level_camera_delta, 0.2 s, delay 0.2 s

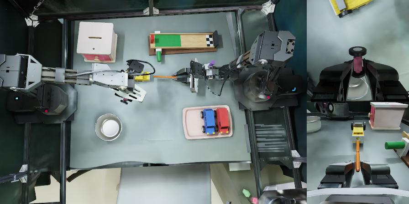R 96 993 296, -94 34 4, 4 -1 100, 7. L -113 909 187, -5 100 0, 91 5 -40, 16. Camera 1029, 0 98 18, 100 0 0

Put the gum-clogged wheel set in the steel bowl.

R500500500500500500493 L433495400499551496484
